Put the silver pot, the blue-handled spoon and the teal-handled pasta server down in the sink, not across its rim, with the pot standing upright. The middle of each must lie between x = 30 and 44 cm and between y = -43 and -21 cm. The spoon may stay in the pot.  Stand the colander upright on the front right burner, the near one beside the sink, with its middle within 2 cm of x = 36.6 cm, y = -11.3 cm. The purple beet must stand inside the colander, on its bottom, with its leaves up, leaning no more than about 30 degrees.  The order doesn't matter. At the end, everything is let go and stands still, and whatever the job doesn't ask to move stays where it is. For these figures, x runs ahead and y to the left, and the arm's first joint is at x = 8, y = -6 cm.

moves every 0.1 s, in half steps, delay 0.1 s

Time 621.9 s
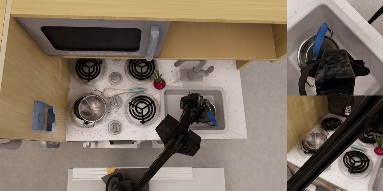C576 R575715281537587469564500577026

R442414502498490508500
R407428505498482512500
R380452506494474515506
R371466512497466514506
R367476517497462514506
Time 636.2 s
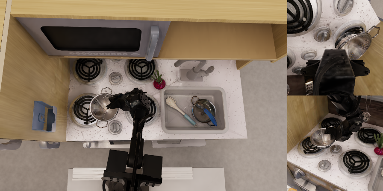C576 R491691294444582514569537562008

R618512507497508501493
R610512509497508501493
R593516507497506501493
R581520507
R559532506
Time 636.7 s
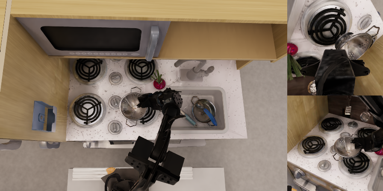C576 R517692296445582514571537561008

R540544502
R514540496
R494534494
R493522496500502500518
R496516495500502500518
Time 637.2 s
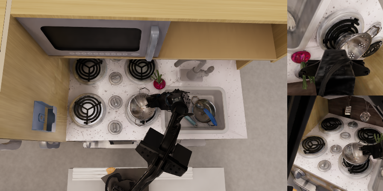C576 R521698297446583514571536560011

R499510497500502500515
R499510497
R498510495
R500510496
R499508497
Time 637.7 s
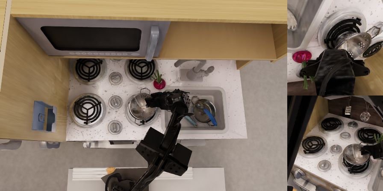C576 R522698297446583515571535561026

R498506496
R499502497
hold
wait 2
R516474504
R533450507501502503500
